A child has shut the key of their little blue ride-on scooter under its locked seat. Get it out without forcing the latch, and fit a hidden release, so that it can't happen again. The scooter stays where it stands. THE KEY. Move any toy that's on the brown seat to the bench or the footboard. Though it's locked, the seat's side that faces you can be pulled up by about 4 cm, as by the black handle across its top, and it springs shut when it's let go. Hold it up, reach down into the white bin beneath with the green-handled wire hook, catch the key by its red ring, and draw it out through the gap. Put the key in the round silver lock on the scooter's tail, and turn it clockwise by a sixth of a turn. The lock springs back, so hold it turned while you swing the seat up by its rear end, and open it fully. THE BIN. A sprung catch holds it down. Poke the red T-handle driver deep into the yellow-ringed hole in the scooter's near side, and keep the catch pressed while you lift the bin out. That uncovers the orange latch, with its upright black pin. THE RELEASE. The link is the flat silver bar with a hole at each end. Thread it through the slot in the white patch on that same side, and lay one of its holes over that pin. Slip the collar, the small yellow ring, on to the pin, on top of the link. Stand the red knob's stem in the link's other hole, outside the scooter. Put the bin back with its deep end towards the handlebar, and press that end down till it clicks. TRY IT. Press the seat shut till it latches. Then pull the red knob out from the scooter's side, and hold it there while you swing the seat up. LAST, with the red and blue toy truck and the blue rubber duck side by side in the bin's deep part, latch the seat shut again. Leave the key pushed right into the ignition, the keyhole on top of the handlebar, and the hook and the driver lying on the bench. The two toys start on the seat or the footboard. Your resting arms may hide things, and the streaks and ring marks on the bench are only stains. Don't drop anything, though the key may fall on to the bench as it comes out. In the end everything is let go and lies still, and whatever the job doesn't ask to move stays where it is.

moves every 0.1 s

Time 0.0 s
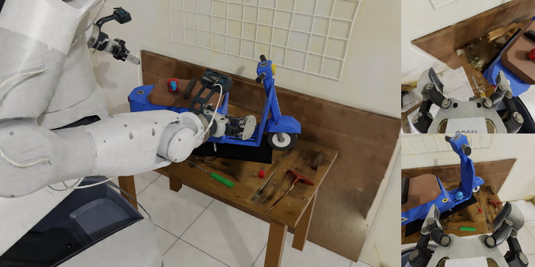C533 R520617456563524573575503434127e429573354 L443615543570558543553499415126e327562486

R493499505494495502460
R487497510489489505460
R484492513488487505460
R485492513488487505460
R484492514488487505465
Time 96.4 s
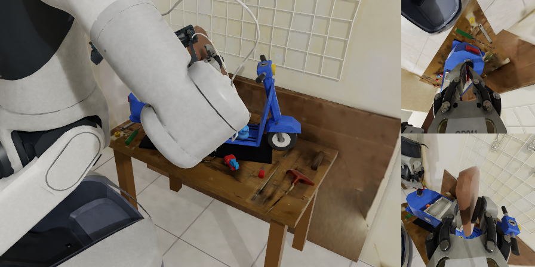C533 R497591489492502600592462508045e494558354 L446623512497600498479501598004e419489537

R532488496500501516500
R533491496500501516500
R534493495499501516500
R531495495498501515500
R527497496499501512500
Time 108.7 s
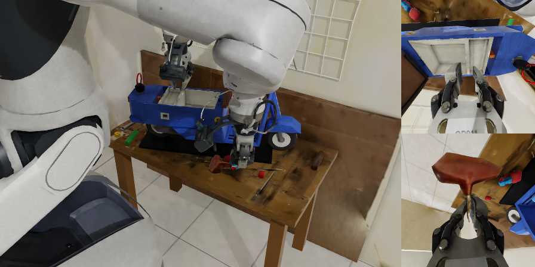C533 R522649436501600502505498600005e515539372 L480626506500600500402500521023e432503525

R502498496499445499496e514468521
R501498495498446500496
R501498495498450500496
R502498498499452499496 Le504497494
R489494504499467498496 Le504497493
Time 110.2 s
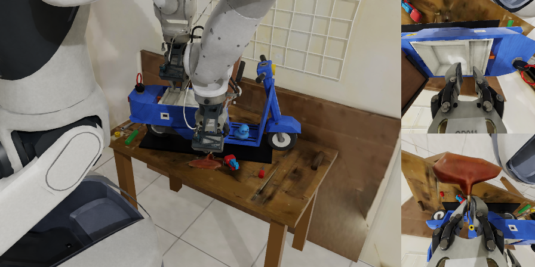C533 R504641445504600503403503522005e521514402 L480626505500600499402500521023e433501523

R496498508
R497499509e497493516
R498500508e496492518
R500499508
R500499507
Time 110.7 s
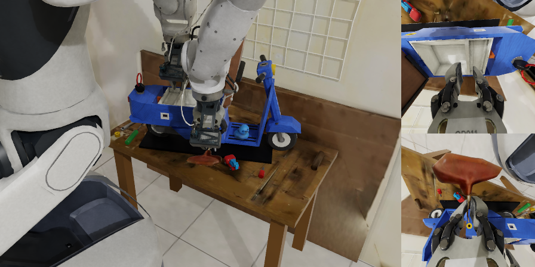C533 R503641448504600503402503522005e520512408 L479626505500600500402500522023e434501523

R499499506
R498499504
R498500502
R498500502e499498504
R498500501e499497504
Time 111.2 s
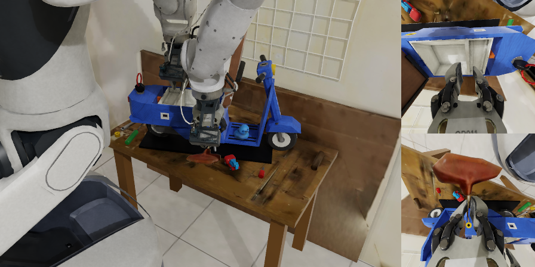C533 R502641450504600504402503522005e520512409 L479626505500600500402500522023e434501523

hold
hold
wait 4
R500500506501500500496 L500506500
R502500512503499500496 L500512501
R502500513 L500516501
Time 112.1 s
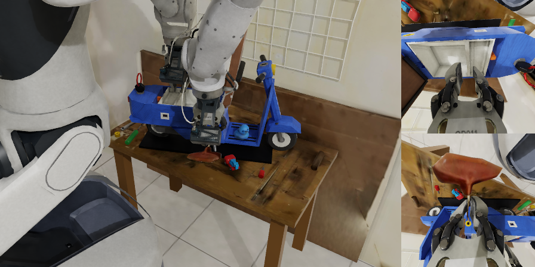C533 R503641452504600506402503521005e520512410 L480629505500600500402500522023e434503522

R502500509 L500516501
R501500506 L500510500
R501500505 L499508501
R500500504 L500508501
R500500504 L499509501
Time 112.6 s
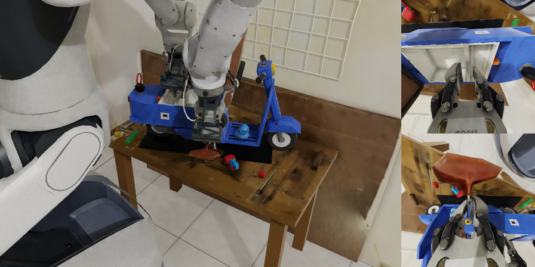C533 R503641455504600507402503521005e519512411 L480634506500600500402500522023e434507521

R501501504 L500508500
R501501506 L500505500
R501500507 L500503500
R501500506
R500500503
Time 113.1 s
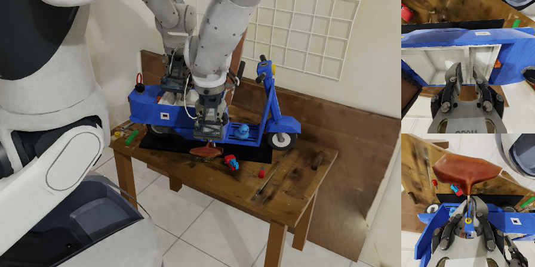C533 R504641457504600507402503521005e519512413 L480635506500600500402500522023e435509521

Le498505503
Le498504503
hold
hold
hold
hold
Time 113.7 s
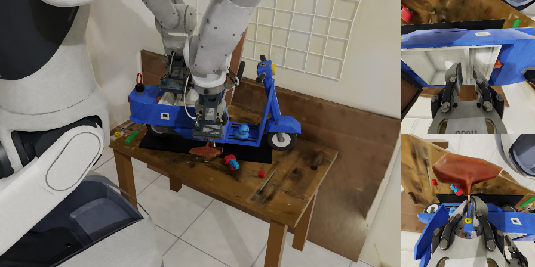C533 R504641458504600506402503521005e519513413 L480636505500600500402500522023e434509522

R501500504 L500500501501499501477
R501500508 L500500501501499501477
R502500510 L500500499500500500489
R502500510 L500500498500500500493
R502500510 L500500498500500500493
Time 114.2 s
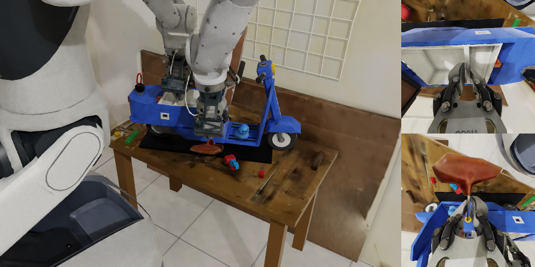C533 R505641461504600506402503521005e518513415 L480635506499600501402499521008e434510522

R502500510 L500500499500501500493
R501499508
R501499505
R500499503
R500499503 L500497499
R500499503 L500494499
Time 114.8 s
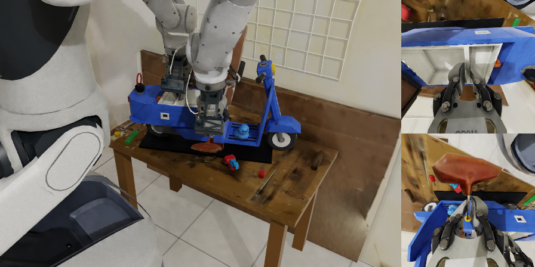C533 R505641463504600506402503521005e518514416 L480635506499600501402499521008e434509522

R500499503 L500493499
R500499503 L500492498
R500499503 L500495498
R500499503 L500497498
R500499502 L499499498
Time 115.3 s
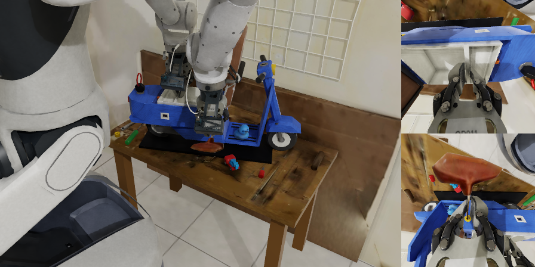C533 R505641463504600506402503521005e518514416 L480633506499600501402499521008e434507522

R500500502 L499499498
R500500502 L500499498
R500499502 L500499498
R500499502 L500499498
L500499499
L499499499
L499499499
L500499498
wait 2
L500488499
L500478499
L500473499
L499473499
L501472499
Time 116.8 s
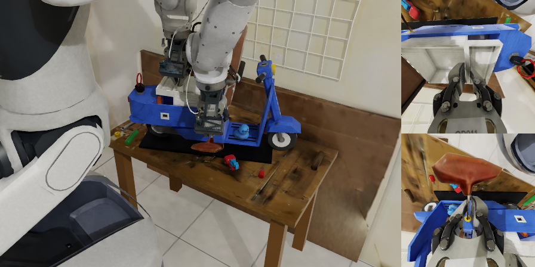C533 R505641463504600506402503521005e518514416 L479622506498600501402498521008e433499524

L501472499
R498500490 L501477501
R495500479 L500482504
R494500473 L494489519500502499493
R495501473 L489493530500504499493
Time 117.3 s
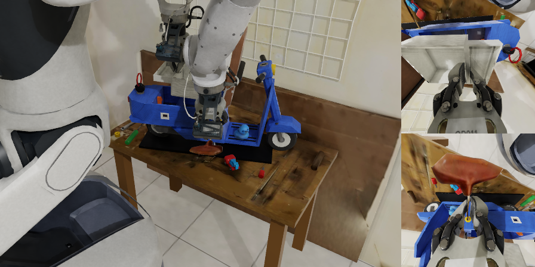C533 R504640458505600508402503521005e519512412 L477613509499600500403499525008e429491526

R496502474 L486496538501504499493
R497503481 L492498523
R502504485497503500496 L491498522500502500493e494492503
R510504486498505500496 L489498528500504500493e492491506
R512505484498506500496 L486498540502504500493
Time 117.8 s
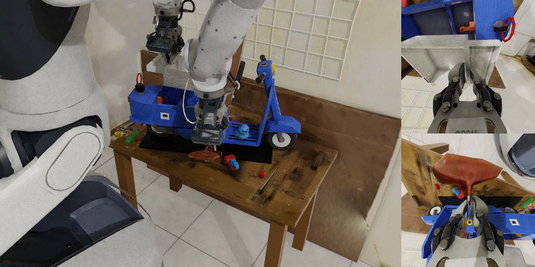C533 R504641452504600508403502524005e520512408 L472613524499600500405499532008e424487532

R509505486497504499496 L491499526
R517507485497507499496 L491499524500503499493
R528510481497511500496 L490499530500506499493
R534511477497514499496 L487500539501505500493
R522508481497509499496 L493500526
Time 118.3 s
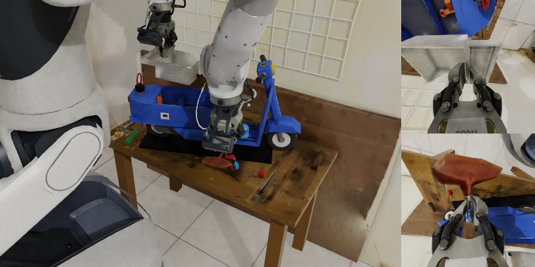C533 R515644448506600506408504538005e521514403 L466613537499600500408499540008e419486536

R521508482497509500496 L494500527501503499493
R527510480497512500496 L492501532501506498493
R534511478496513499496 L489501541502506499493
R521508483497509500496 L493501526501504500493
R521509483497509500496 L494503525501504499493
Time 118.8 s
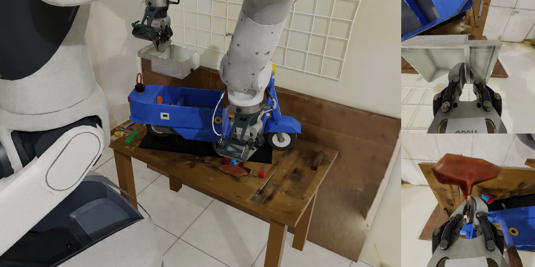C533 R527647442507600502415505553005e522517400 L463613550501600500413501549008e416487539

R526511481497512500496 L491506529500506499493e491508510
R533512479497514499496 L487507537501506500493
R532516483497511500496 L492516525500503499493
R531520488497508500496 L495524515
R529521490497506499496 L495526509500501500493
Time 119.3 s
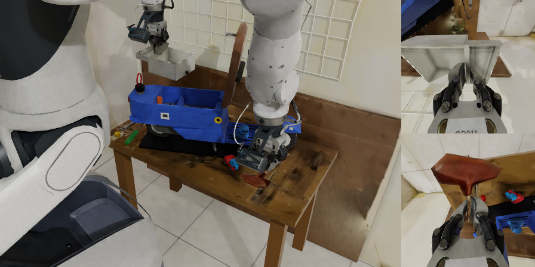C533 R542654438508600499426507567005e521524400 L459621561502600500417502555008e414494542

R526523494498504500496 L497527507
R525526498 L500529504
R525528500 L500532501
R516519496 L501520501
R509513493 L500523501
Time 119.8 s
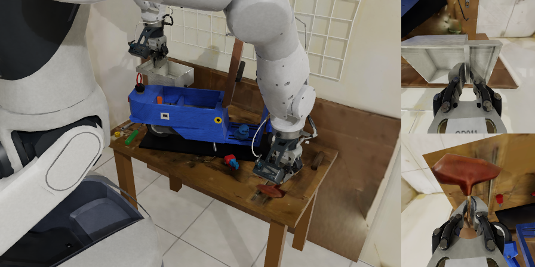C533 R553664440508600499427507568005e518536407 L458633562501600500417501556008e416504542

R506511494 L502530502
R505511495 L499532500
R502511494 L499531501
R500510493 L501530502
R499509493 L500528501
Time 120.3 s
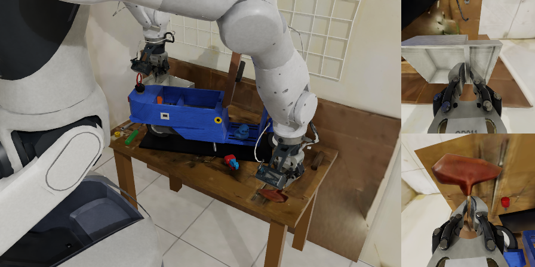C533 R555668440508600498427507568005e515541410 L458649562501600500417501556008e418520539

R500507493 L500519501
R499505493 L501515501
R499503493 L501513501
R499502493 L501513501
R498502493 L500510502
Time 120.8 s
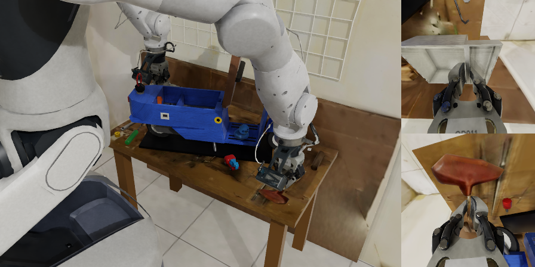C533 R555669440508600498427507568005e514543410 L458656562501600500417501556008e418529536

R498502493 L501505502
R499502493 L501504501
R499502493 L501506501
R499502493 L500508501
R499502493 L500506501
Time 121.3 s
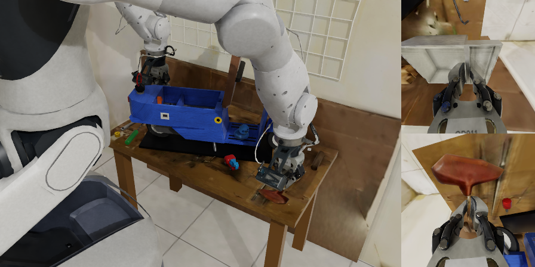C533 R555669440508600498427507568005e514543410 L458659562501600500417501556008e418533534

R499502493 L501504501
R499502493 L501503501
R499502493 L501503501
R499502494
R499501495
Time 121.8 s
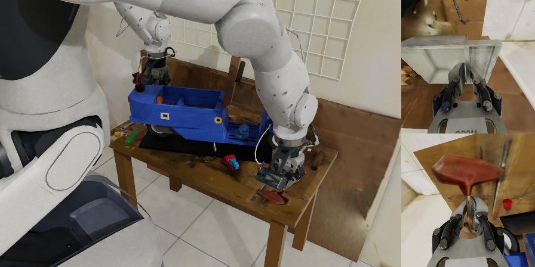C533 R555670440508600498428507569005e514543410 L459660562502600500417501555008e418534533

R499501496
R499501496
R499501496
R499501496
R499501496
R499501496
R500501497
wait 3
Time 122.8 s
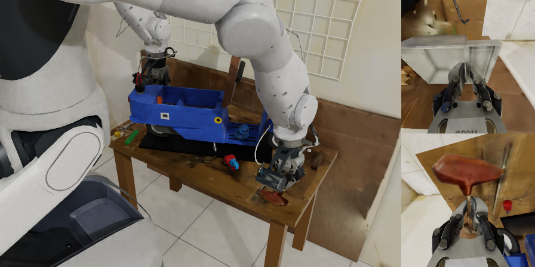C533 R555670439508600497428508568005e514543410 L459660562502600500417501556008e418535533

R499501499500500500528 L500500500501500500517
R499500499500500500528 L500500500501500500517
R501499501500500500520 L499499499499500501513
R502498503
R502498503
